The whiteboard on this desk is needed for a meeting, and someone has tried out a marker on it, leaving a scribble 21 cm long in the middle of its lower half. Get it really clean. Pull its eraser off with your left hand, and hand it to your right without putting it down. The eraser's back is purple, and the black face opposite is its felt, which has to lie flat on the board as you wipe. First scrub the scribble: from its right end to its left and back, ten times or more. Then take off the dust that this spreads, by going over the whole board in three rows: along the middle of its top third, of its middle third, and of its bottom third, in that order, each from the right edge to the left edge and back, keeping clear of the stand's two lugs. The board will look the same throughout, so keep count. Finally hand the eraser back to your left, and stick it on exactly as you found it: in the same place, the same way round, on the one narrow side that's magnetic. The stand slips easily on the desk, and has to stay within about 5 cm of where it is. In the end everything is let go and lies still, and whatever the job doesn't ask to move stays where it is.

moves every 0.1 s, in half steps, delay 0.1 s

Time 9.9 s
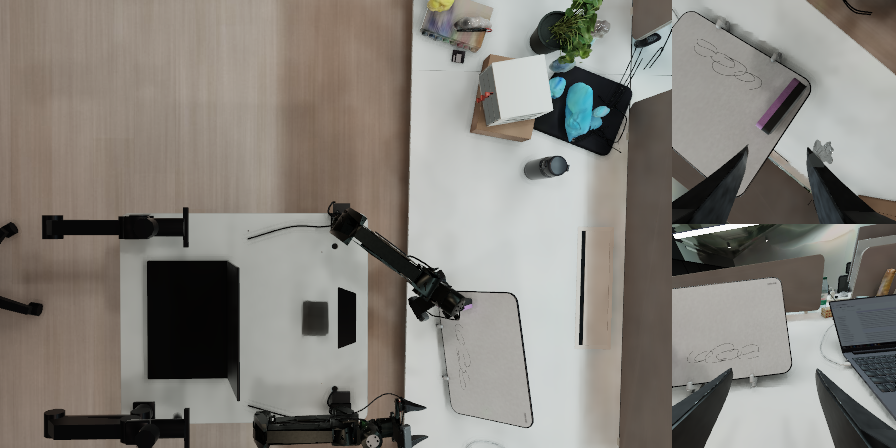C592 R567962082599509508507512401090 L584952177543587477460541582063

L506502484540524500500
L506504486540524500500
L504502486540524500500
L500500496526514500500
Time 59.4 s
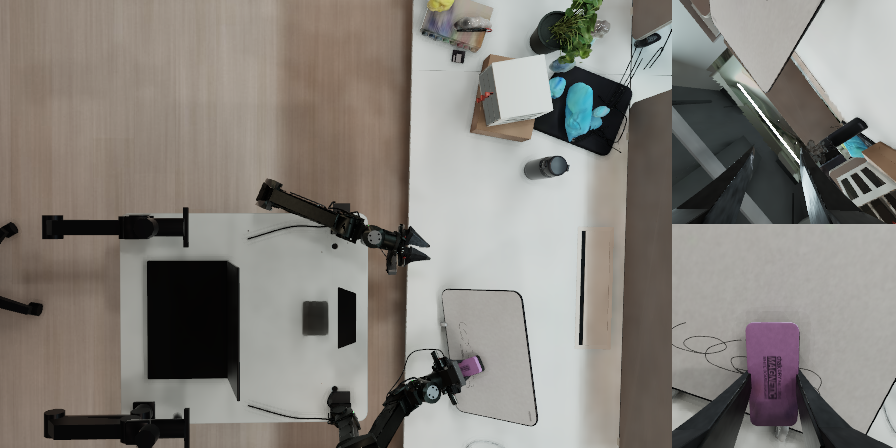C592 R600977114589538525536475410048 L568944211595511472510577563050

R504496464
R504496472
R506496472
R506496470502500498490
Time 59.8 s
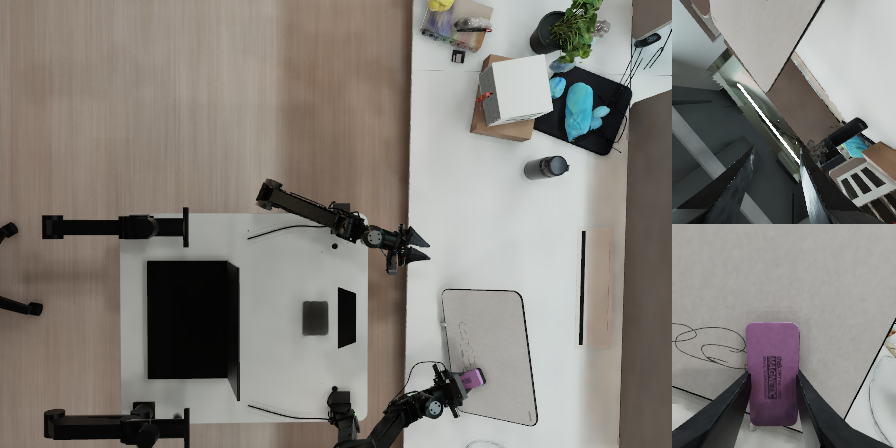C592 R601977107589538526536475410048 L568944211595511472510577563050

R504496476
R504496480
R502496484
R502498488500500498490
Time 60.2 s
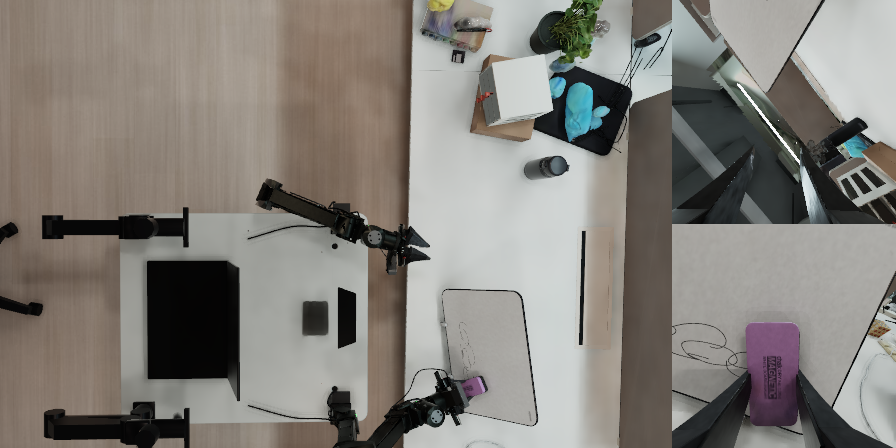C592 R603977102590537525535475410048 L568944211595511472510577563050

R502500488
R502498488
R502498488
R502498494
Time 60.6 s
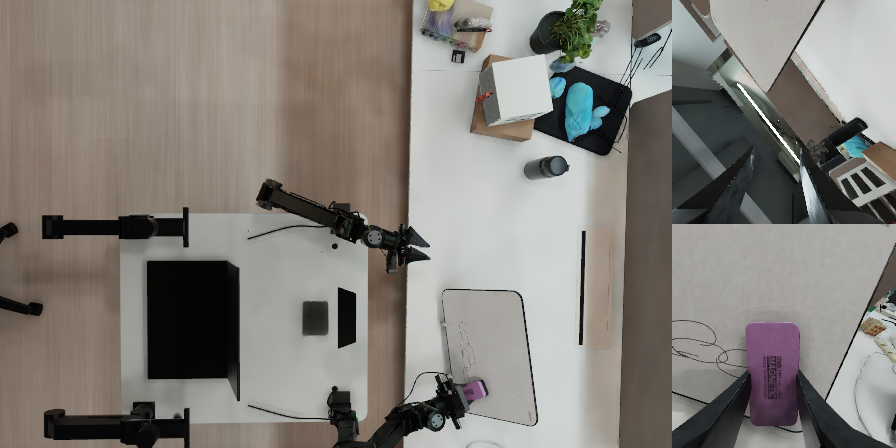C592 R603977099590537525535475410048 L568944211595511472510577563050

hold
hold
hold
R496498528500504500490
R494498558500506500490
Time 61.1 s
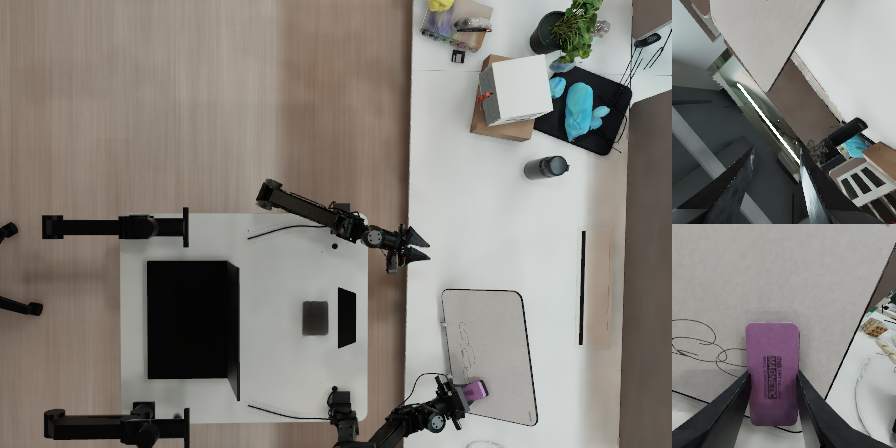C592 R603977099590537524535475410048 L568944211595511472510577563050

R492498578502506500490
R496500544502506500490
R496500538
R494498556
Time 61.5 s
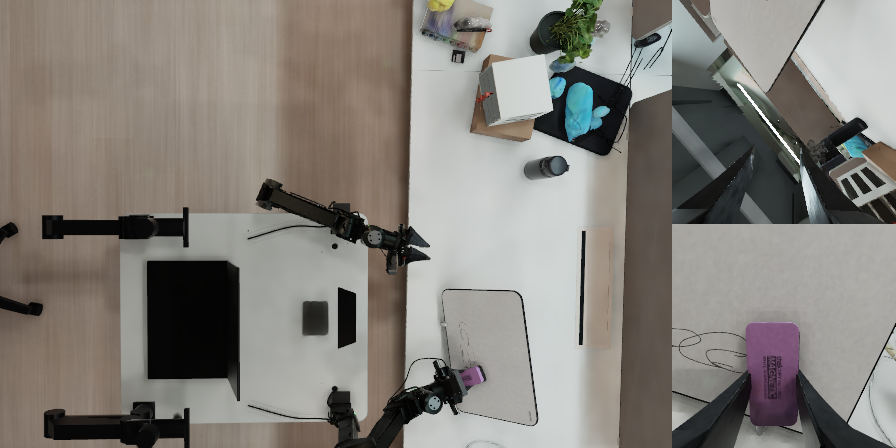C592 R601977111590537522533474409048 L568944211595511472510577563050

R492498576
R492500572
R492502568
R492504570
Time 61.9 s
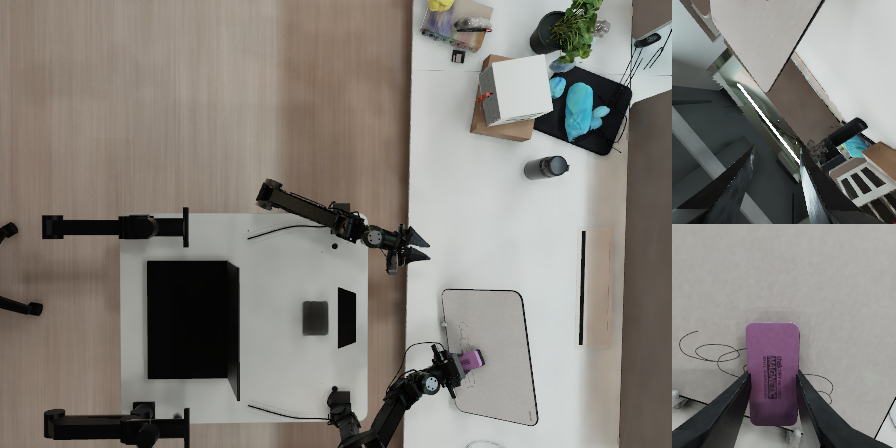C592 R600976127590536523534473410048 L568944211595511472510577563050

R492502570
R490502570
R490504570500500502490
R490502570
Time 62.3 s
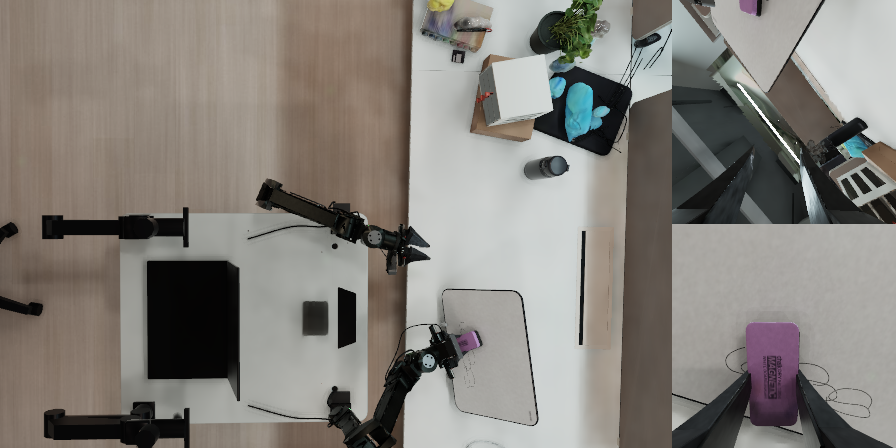C592 R598976141590536523534473410048 L568944211595511472510577563050

R490500572502500502490
R488502572
R496502510502500500490
R502502450
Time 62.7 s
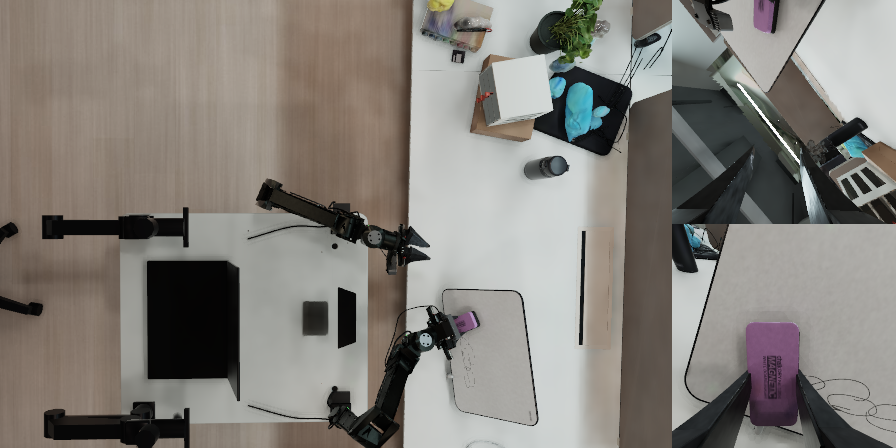C592 R596977153590536525536474410048 L568944211595511472510577563050

R510496424502500500490
R510490428
R506494432502496498490
R506496434
